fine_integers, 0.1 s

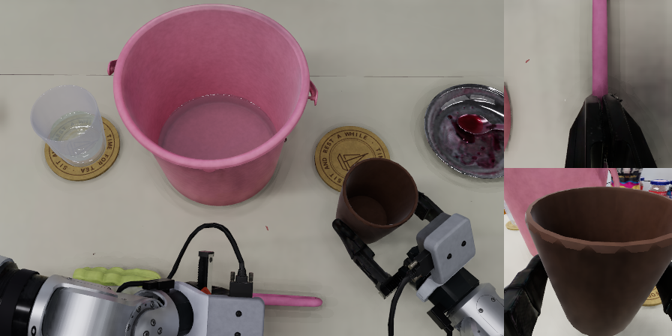R 314 -185 95, 76 65 -9, 65 -76 -2, 73. L 225 -27 27, 34 -49 -81, -92 1 -39, 2. Camera 82 -59 693, 42 2 -91, 4 -100 0
31438,-18506,9482,-19034,-6814,-17247,7252,22525,-2693,2744,19373,-21819,9508,216

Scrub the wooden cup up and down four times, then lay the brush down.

31425,-18510,9470,-19035,-6809,-17245,3222,22511,-2722,2761,19364,-21832,9511,3968
